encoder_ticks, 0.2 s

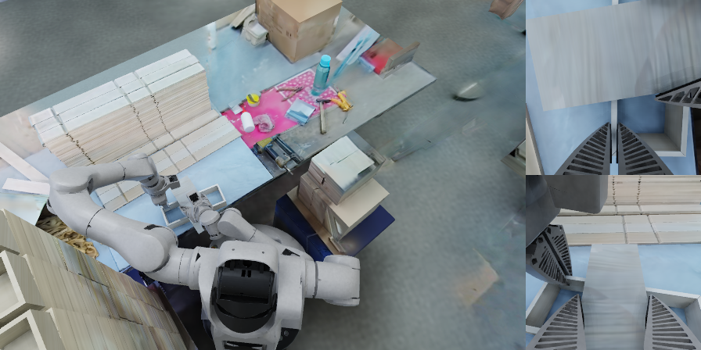R joints -58 7 -62 -99 42 -58 -47, 384 305 82, 53 46 -71, 65 -76 0, 94. L joints -50 73 159 -110 -49 44 -26, 369 422 46, 0 0 -100, -86 -52 0, 7. Camera -154 -27 1358, 48 2 -88, 9 -100 3
1390,2122,1339,924,2525,1386,1511,94,1475,2874,3857,800,1492,2546,1747,7

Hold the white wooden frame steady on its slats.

1390,2123,1342,924,2524,1389,1512,90,1475,2874,3857,800,1492,2546,1747,3
